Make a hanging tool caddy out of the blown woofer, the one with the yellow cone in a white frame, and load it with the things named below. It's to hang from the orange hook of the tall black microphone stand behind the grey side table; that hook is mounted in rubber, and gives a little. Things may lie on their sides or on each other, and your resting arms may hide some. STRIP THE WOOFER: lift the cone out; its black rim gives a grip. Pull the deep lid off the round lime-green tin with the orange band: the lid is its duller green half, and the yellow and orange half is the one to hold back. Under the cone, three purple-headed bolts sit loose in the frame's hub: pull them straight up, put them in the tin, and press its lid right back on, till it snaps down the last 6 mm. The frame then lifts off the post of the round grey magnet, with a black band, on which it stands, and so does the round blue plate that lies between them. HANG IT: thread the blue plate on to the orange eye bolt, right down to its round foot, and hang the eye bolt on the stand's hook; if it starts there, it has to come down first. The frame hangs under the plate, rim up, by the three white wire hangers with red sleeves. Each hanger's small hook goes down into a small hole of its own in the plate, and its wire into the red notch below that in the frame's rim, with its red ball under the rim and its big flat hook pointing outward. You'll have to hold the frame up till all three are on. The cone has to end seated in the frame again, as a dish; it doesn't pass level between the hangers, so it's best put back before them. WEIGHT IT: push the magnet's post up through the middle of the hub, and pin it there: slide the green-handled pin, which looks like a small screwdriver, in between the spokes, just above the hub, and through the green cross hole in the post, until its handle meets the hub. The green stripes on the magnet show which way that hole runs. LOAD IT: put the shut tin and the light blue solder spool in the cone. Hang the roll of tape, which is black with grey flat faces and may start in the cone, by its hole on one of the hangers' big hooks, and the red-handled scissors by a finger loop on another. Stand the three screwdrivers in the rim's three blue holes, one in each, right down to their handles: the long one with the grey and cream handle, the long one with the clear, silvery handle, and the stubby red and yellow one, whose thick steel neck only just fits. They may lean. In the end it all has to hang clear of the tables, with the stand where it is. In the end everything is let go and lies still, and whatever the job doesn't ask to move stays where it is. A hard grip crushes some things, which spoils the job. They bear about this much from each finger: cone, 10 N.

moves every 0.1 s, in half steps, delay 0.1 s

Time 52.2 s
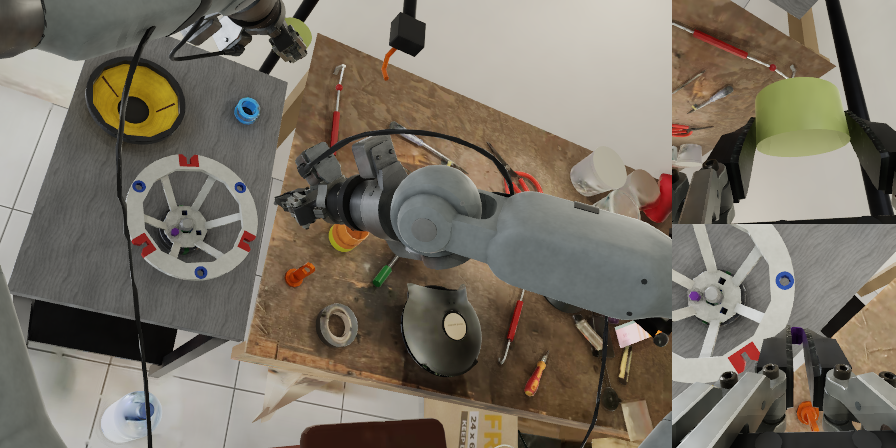C557 R573694334479592532580497560011e659576273 L571681396559571539444501583055e467600304

R559516509497518499490e511490484
R573522509496522498490e515490482
R549512508499512498490
R548512510500514500490
R560516510498520501490e517502485
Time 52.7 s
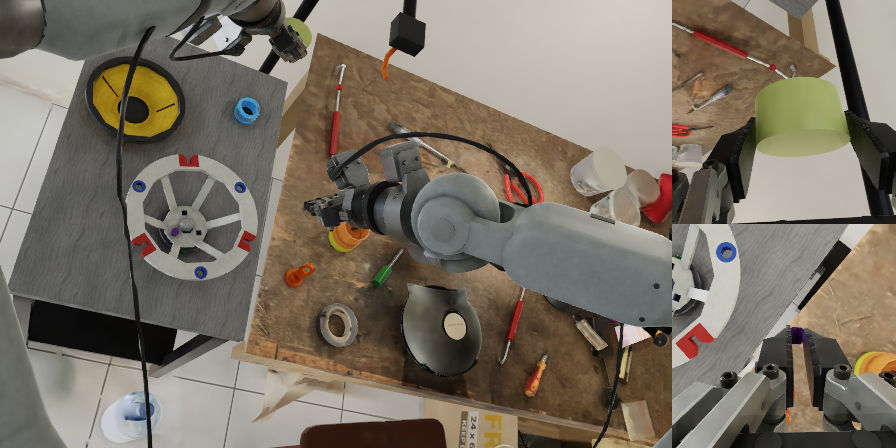C557 R586697336484593533587497549011e662575270 L571681396559571539444501583055e467600304

R573522509496522500490e520504483
R549514508497514499490
R547514509498516501490
R559518509498520501490
R571522508498522501490
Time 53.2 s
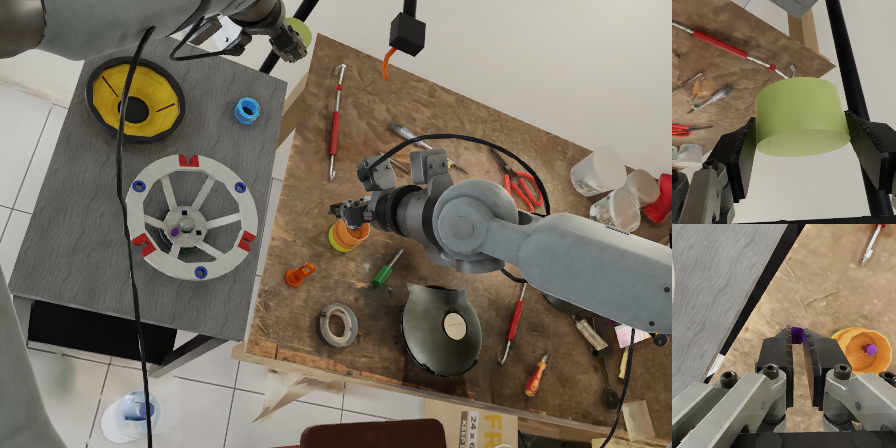C557 R600701338489594533594499535011e667577266 L571681396559571539444501583055e467600304

R548514506498516501490
R538516505498514501490
R534518505500512500490
R534520503500512500490
R526514501498510501490
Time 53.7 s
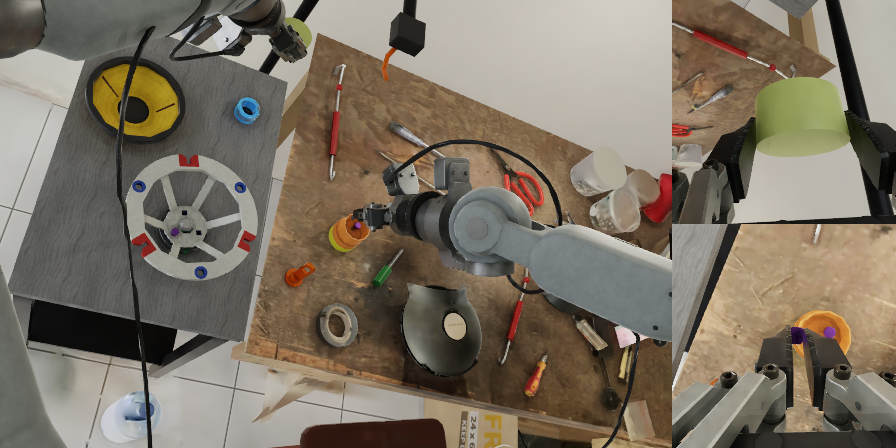C557 R612706339493594533598500522011e671580263 L571681396559571539444501583055e467600304

R522512501498508501490
R518508503
R515508502500504500490
R513506502500504500490
R512506500500504500490
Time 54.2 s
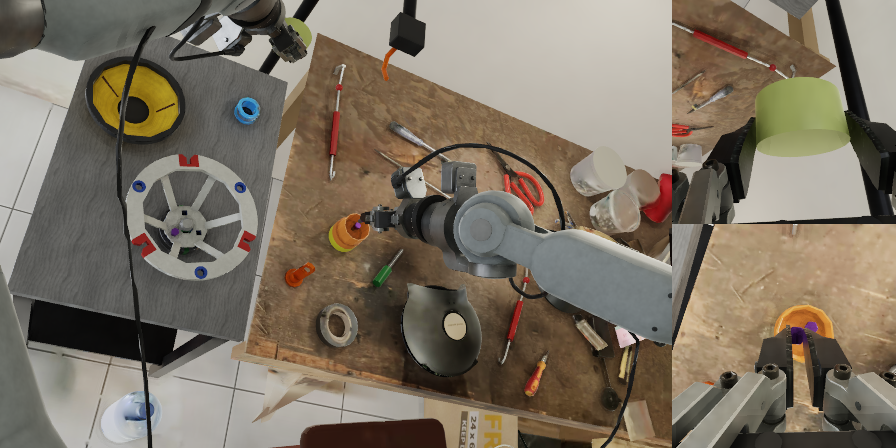C557 R616708340494594533599501517011e672581262 L571681396559571539444501583055e467600304

R512506500501504502490
R510506501499504503490
R510506501
R507502503
R504502500
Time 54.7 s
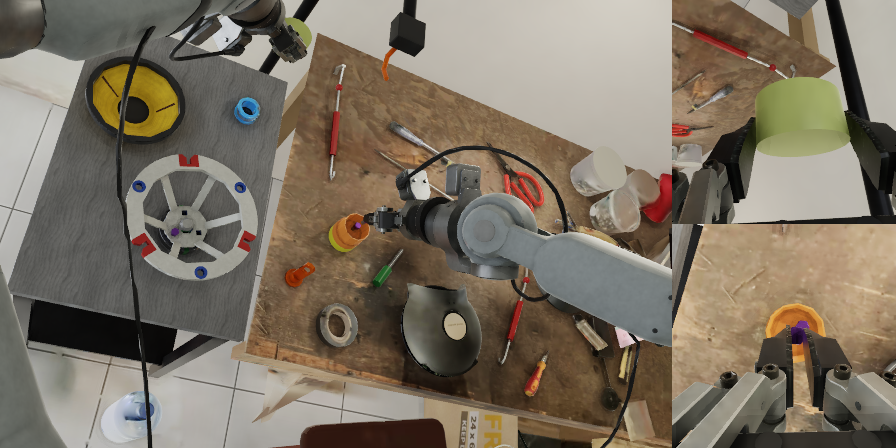C557 R618709340493594533599502514011e673582262 L571681396559571539444501583055e467600304

hold
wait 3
R499518491
R500532481
R500540481
R500540488
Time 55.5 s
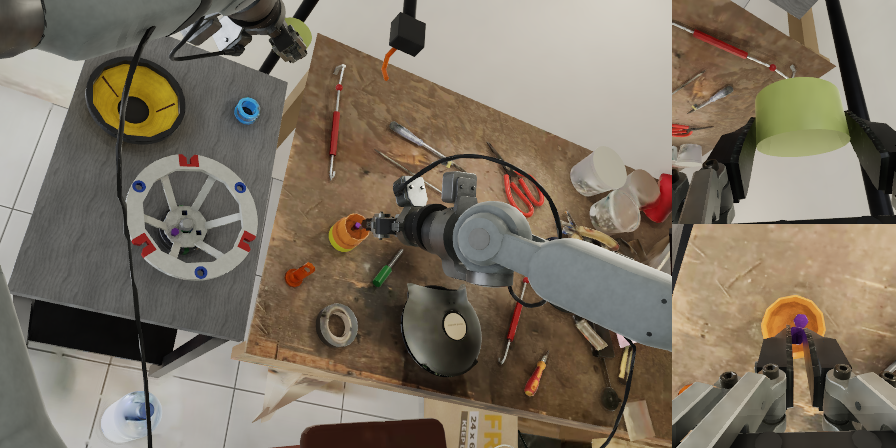C557 R619713338494594533599502514011e674584262 L571681396559571539444501583055e467600304

R500538496
R500538500
R501522502499502498514
R500508500499502498509e504512502
R499498503500500500506e505508497
